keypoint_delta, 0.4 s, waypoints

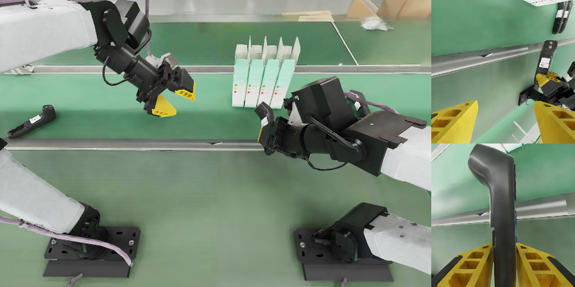R 128 437 301, -38 77 52, 88 48 -7, 22. L -86 372 363, 65 76 -4, 76 -65 3, 63. Camera 554, -1 83 55, 100 1 0

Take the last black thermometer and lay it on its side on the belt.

R585516497575535498541502503 L496495495506493502501502504
